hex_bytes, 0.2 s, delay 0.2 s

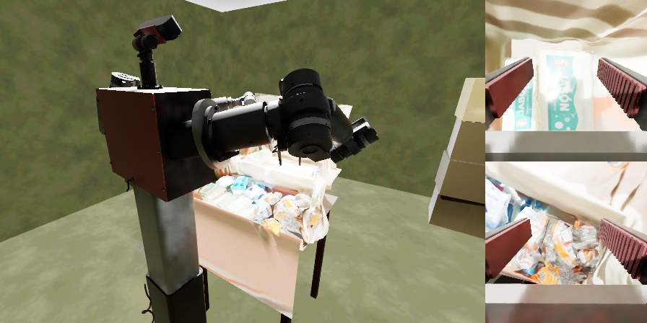R 220 384 1018, 17 96 22, 96 -11 -27, 79. L 147 434 1407, 32 90 29, 77 -7 -64, 75. Camera 506, 0 34 94, 100 0 0

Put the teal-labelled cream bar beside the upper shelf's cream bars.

8008008008008008000FF7748746DE7FD80480F1A2
